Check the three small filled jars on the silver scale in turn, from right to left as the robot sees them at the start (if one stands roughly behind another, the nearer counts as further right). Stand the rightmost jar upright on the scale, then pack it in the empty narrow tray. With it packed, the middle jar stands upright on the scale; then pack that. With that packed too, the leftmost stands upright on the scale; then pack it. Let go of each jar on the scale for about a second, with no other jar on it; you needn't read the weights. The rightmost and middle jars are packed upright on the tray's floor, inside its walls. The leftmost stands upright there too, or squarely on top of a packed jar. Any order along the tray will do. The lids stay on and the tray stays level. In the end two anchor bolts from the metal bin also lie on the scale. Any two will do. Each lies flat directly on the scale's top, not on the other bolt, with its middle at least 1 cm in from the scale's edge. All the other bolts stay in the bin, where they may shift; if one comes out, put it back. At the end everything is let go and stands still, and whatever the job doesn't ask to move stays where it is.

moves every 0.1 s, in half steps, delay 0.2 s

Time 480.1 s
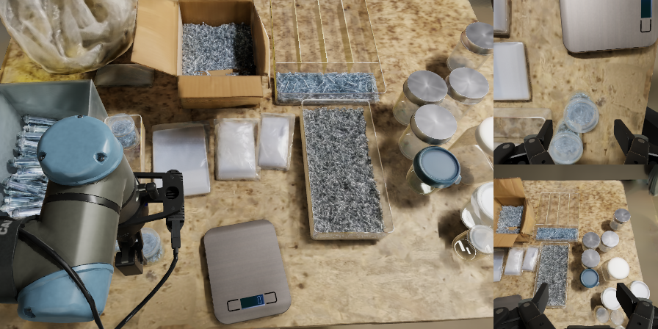C563 R584584330496587549600501506088 L457669300500600500513500401080

hold
L498512501
L498524501
L498526501
L498524501
L498524501
L497524499
L498518501
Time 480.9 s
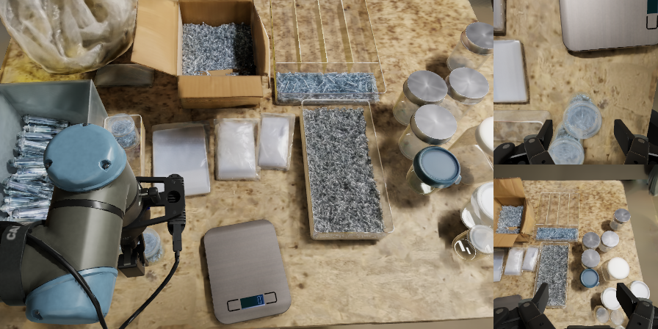C563 R584584330496587549600501506088 L457673300500600500513500401080

L500512500
L500508500
L500506500498500501460
L500504500498500501460
L500502500500500500460
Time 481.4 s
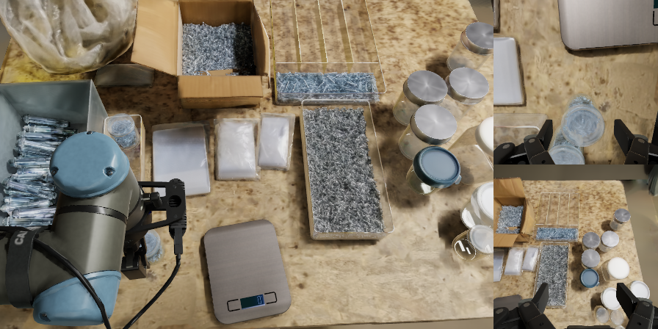C563 R584584330496587549600501506088 L457676300500600500513500401080

L500500500500500500460
L500500500500500500460
L501500502500500500460
L500494500500500500460
L500488500
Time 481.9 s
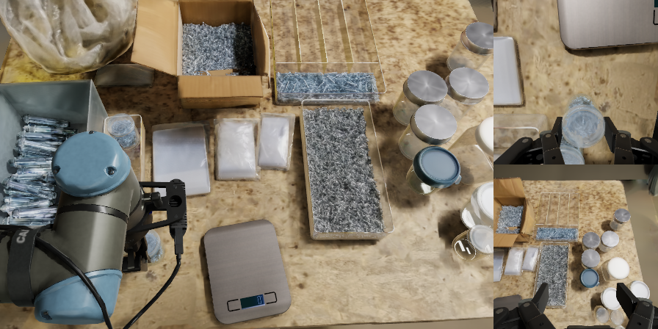C563 R584584330496587549600501506088 L457677300500600500513500401056

L500474500
L501464502
L511454500
L521452499
L529458498
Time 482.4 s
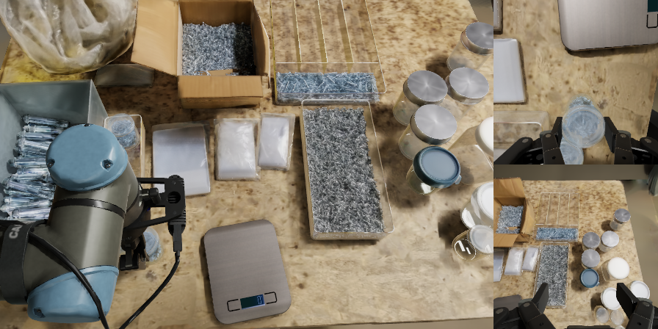C563 R584584330496587549600501506088 L457672300500600499513499401056

L527468499
L518484498
L506492500
hold
hold
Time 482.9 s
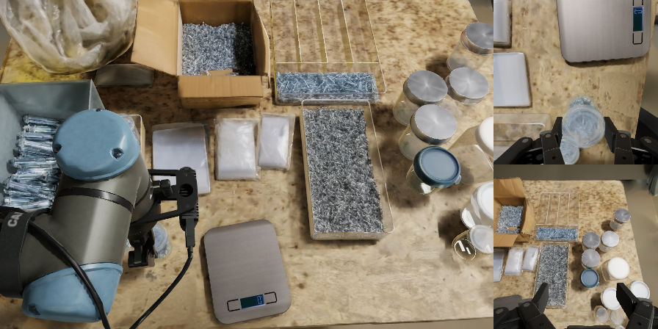C563 R584584330496587549600501506088 L462665299500600499513499401056

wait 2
L516500503
L558500503
L619502500
L666508489
L685516472
L668518459
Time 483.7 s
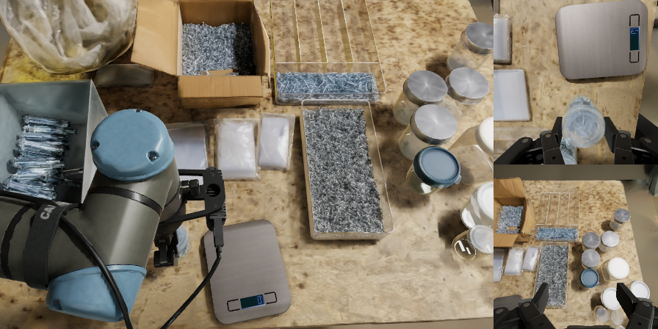C563 R584584330496587549600501506088 L474666299500600499513499401056

L618514462
L556508480
L515502495
L503500501
hold
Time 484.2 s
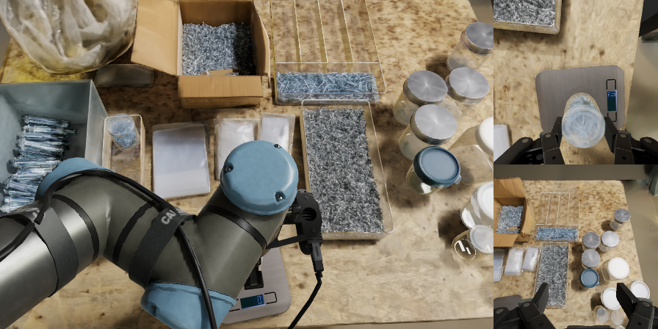C563 R584584330496587549600501506088 L502668293500600499513500401056

hold
L501508502
L501516502
L500520500
L499518498
L499514498
L499510498
L499506498500500500520
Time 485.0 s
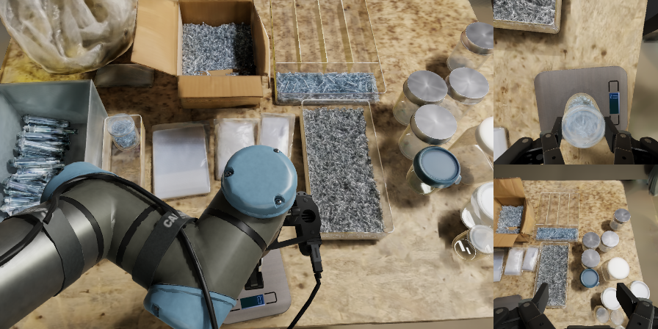C563 R584584330496587549600501506088 L502671293500600500513500401056

L500504500500500500520
L500504500500500500520
L499504498500500500515
hold
hold
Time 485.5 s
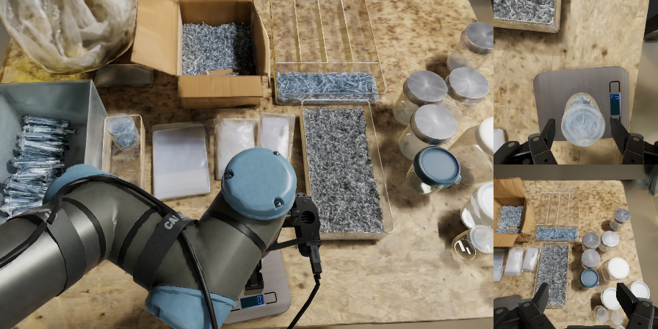C563 R584584330496587549600501506088 L502672293500600500513500401075

hold
hold
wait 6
L500500500500500500460
L500500500500500500460
L500500500500500500460
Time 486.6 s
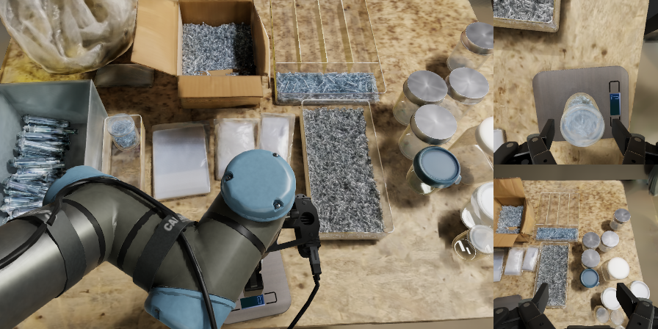C563 R584584330496587549600501506088 L502672293500600500513500401076

L500500500500500500460
L500500500500500500460
L500500500500500500460
L500492500500500500460
L500484500
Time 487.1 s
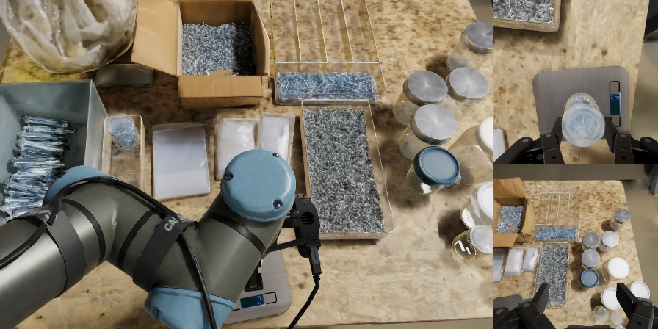C563 R584584330496587549600501506088 L502672293500600500513500401056

L494468506
L490456512
L480454520
L476460523
L483478517
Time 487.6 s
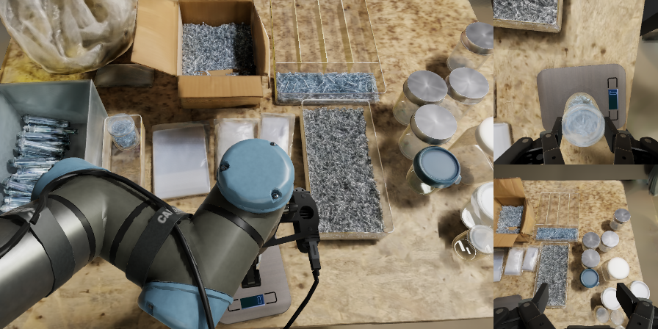C563 R584584330496587549600501506088 L500667294500600500513500401056

L493488509
hold
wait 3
L493498515
L468494552
L429488600
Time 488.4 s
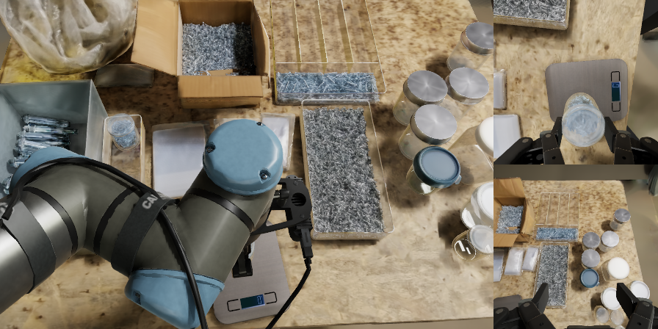C563 R584584330496587549600501506088 L498663296500600500513500401056

L387484640
L347480659
L317480659
L299482640
L304484612
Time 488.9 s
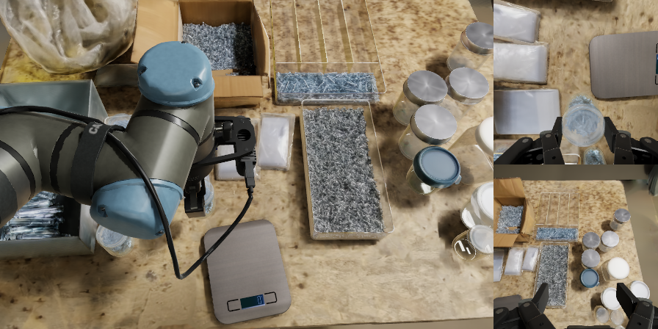C563 R584584330496587549600501506088 L476660322500600500513500401056

L333488579
L387492547
L449498518
L487500505
hold
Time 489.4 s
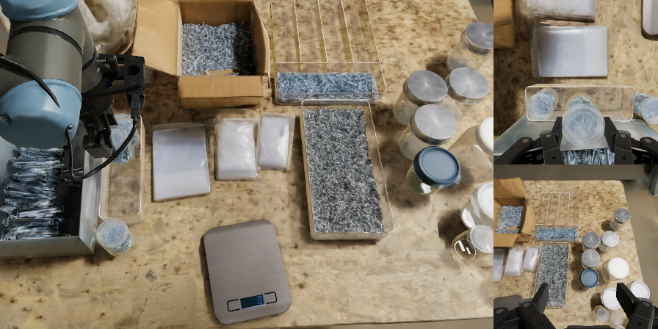C563 R584584330496587549600501506088 L440657342500600500513500401056

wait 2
L500514500
L498524501
L497522499
L497522499
L499526498
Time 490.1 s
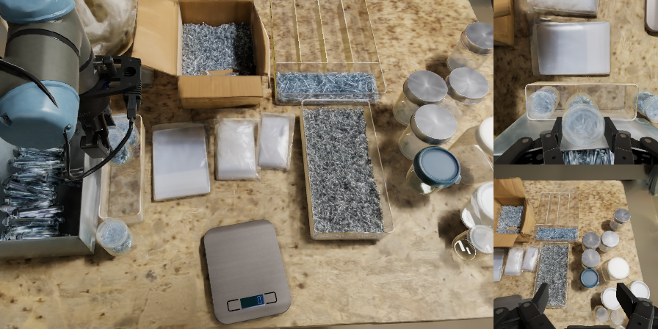C563 R584584330496587549600501506088 L439659342500600500513500401056

L500536500
L499536498
L499536498
L499534498
L500534500
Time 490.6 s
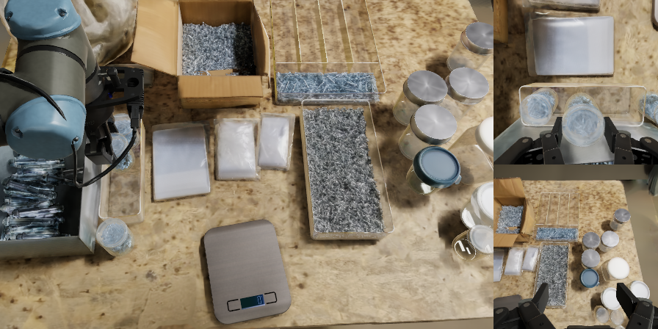C563 R584584330496587549600501506088 L439665342500600500513500401056

L499528498
L499528498
L499526498
L500526500
L499520498
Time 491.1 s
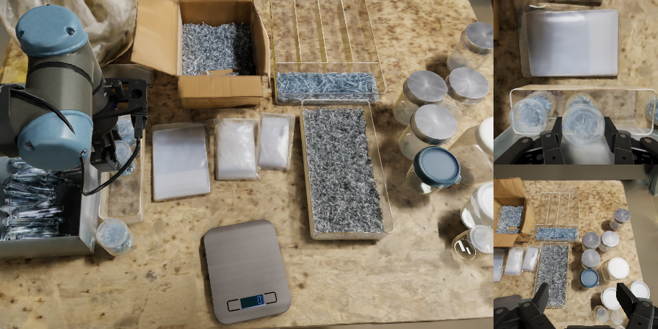C563 R584584330496587549600501506088 L439672342500600500513500401056

L499512498
L501508497
L500506500500500500514
L499506498500500500507
L499504498500500500507
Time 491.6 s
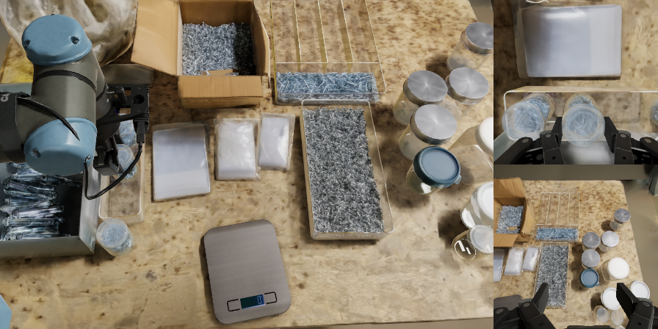C563 R584584330496587549600501506088 L439675342500600500513500401056

hold
L500490500
L500478500
L501454496500500500517
L501442491500500500517
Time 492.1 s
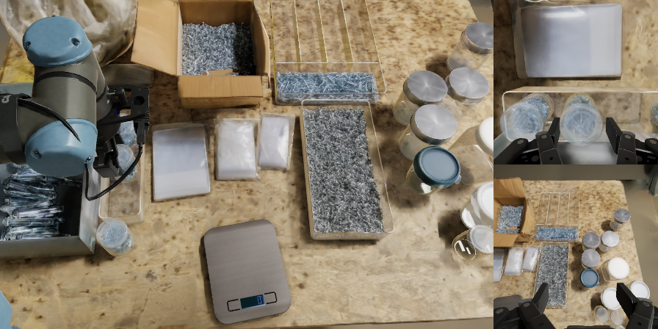C563 R584584330496587549600501506088 L439675342500600500513500401062

L502438476500500500517
L502446465
L503468471
L501488485
hold
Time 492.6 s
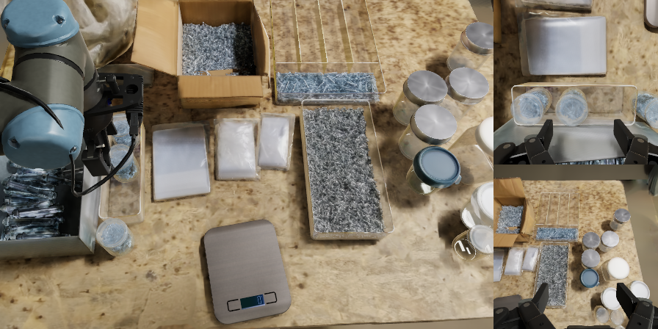C563 R584584330496587549600501506088 L439663338500600500513500401080

hold
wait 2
L501500480
L504504433
L508514374
L512526338
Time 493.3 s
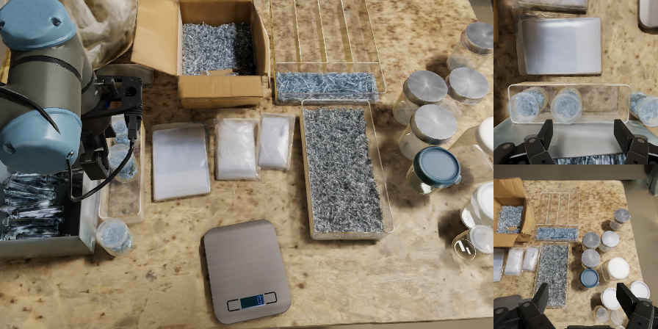C563 R584584330496587549600501506088 L439663335500600500513500401080

L514536344
L511532388
L506518447
L502504487
hold
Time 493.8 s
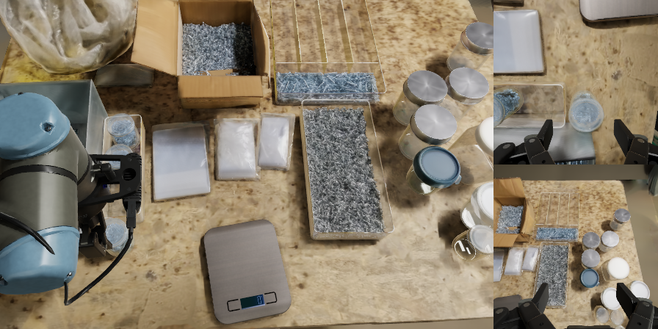C563 R584584330496587549600501506088 L442669306500600500513500401080

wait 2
L500512500
L498524501
L498526501
L500524500
L500524500
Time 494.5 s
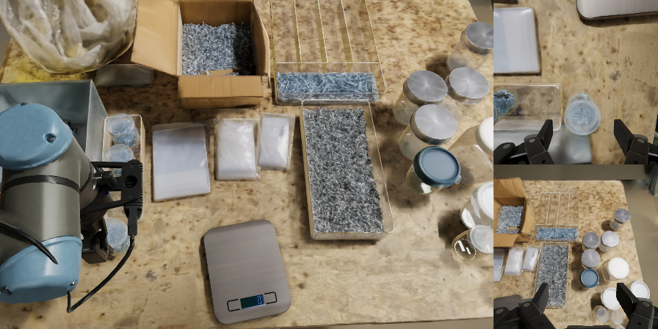C563 R584584330496587549600501506088 L442671305500600500513500401080

L499524498
L499520498
L500512500
L500510500
L500504500500502500460
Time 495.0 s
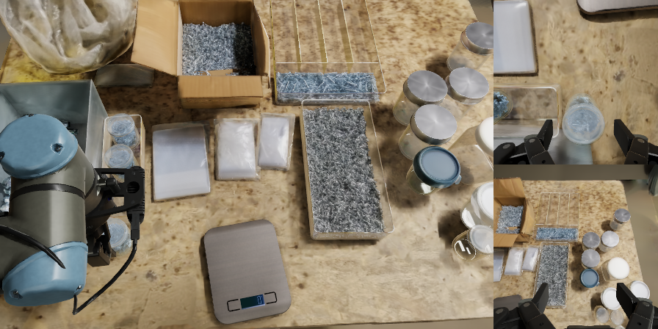C563 R584584330496587549600501506088 L442676305500600500513500401080

L502504499500502500460
L502502499500500500460
L500502500500500500460
L499502498500500500460
L499502498500500500460
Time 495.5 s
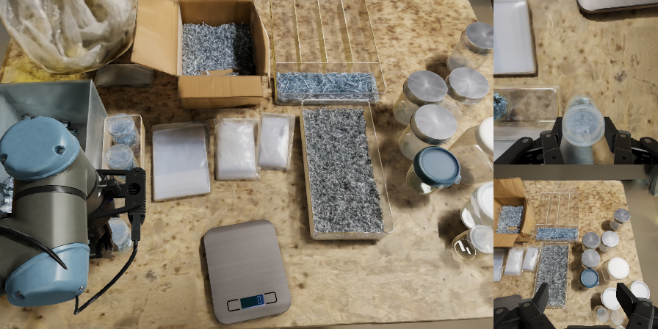C563 R584584330496587549600501506088 L442677305500600500512500401055

L501494497498500501460
L501484497
L499466498
L499452503
L507436502
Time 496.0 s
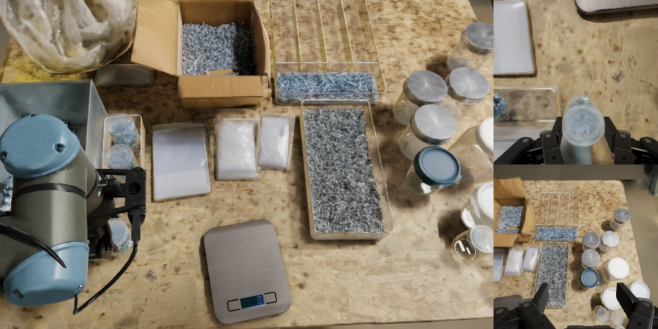C563 R584584330496587549600501506088 L442675305500600499512499401055

L515430499
L526438495
L530454494
L522478496
L509490501
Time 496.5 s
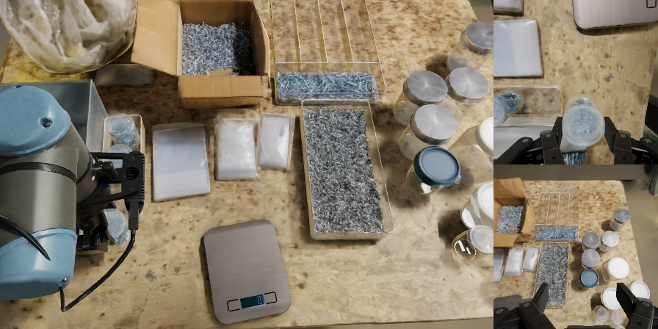C563 R584584330496587549600501506088 L445662304500600499512499401055

hold
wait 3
L511500502
L542502504
L587508507
L630514502
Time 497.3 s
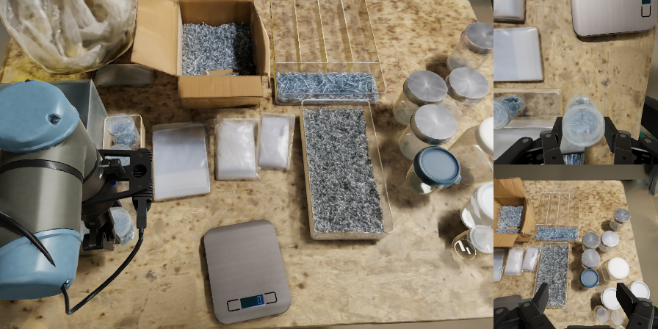C563 R584584330496587549600501506088 L448660304500600499512499401055

L662520491
L677524473
L680528457
L665530443
L634526441
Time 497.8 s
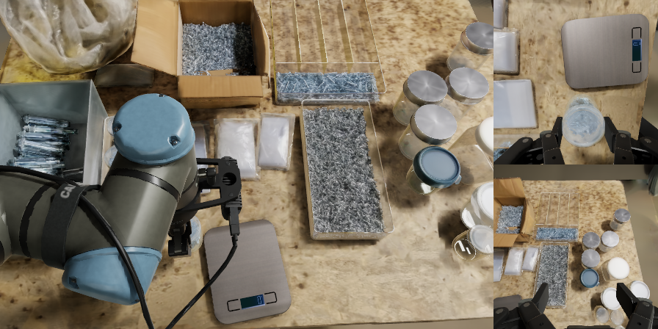C563 R584584330496587549600501506088 L479664302500600500512500401055

L586518456
L539508480
L509502497
hold
hold
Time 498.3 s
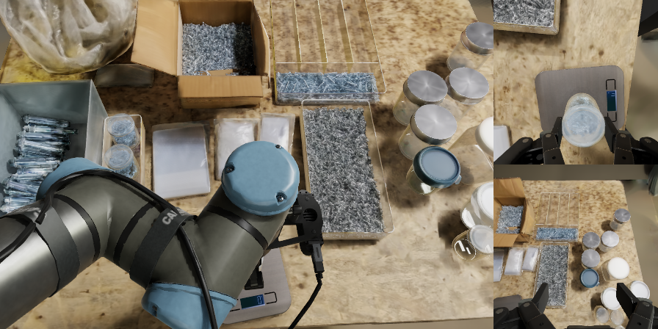C563 R584584330496587549600501506088 L502668293500600499512500401055

hold
L500508500
L500516500
L499522498
L499520496
L499514498
L499508498
L499506498500500500521
